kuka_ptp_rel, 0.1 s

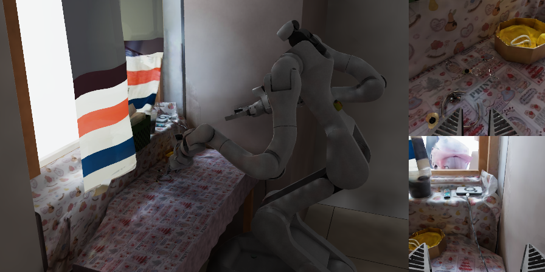R joints -128 4 9 -163 5 -16 5, 334 -275 217, 93 -4 -37, -4 -100 1, 119. L joints 63 26 6 -128 2 57 -39, 487 96 46, 53 -50 -68, -69 -73 -1, 32. Camera -281 1666 847, 34 -87 -34, -93 -36 0

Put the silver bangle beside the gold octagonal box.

L: PTP_REL {A1 -0.59, A2 0.14, A3 0.37, A4 0.63, A5 -0.02, A6 -0.06, A7 -0.30}
L: GRIP(33.9)
